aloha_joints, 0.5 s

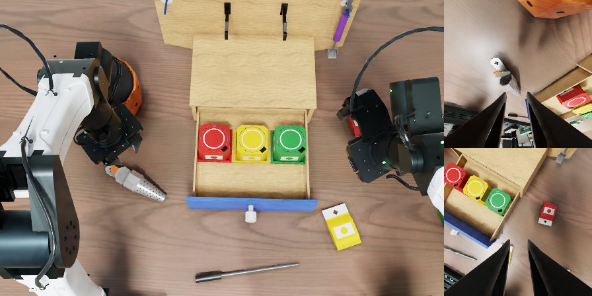R joints 8 76 55 -47 -10 -20, 294 -184 153, 36 22 -91, 49 -87 -2, 27. L joints 0 107 75 -64 8 -37, 308 230 88, -11 -15 -98, 63 -77 5, 33. Camera 11 34 915, 35 2 -94, 1 -100 -2
[-0.005, 1.867, 1.301, -1.123, 0.147, -0.653, 0.36, 0.138, 1.322, 0.966, -0.813, -0.178, -0.351, 0.30]

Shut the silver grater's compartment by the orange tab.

[0.164, 1.923, 1.268, -1.082, 0.196, -0.871, 0.37, 0.138, 1.322, 0.966, -0.813, -0.178, -0.351, 0.29]
